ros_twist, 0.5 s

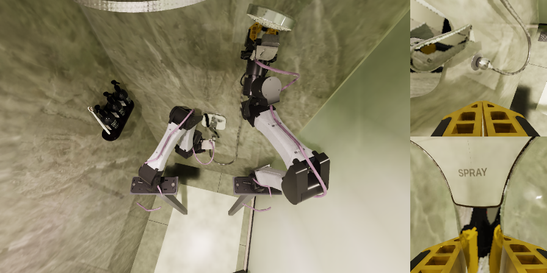R 321 -170 528, 74 -12 66, -13 -99 -3, 28. L 312 9 -198, 53 -45 -72, -83 -13 -54, 0. Camera -195 -18 856, 46 2 -89, 1 -100 -2

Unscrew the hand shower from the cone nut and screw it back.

right_twist: {linear: {x: 0.019, y: 0.002, z: -0.032}, angular: {x: -0.02, y: 0.10, z: -0.02}}
right_gripper: {position: 0.000}
left_twist: {linear: {x: 0.004, y: -0.002, z: 0.003}, angular: {x: 0.00, y: -0.02, z: 0.00}}
left_gripper: {position: 0.000}
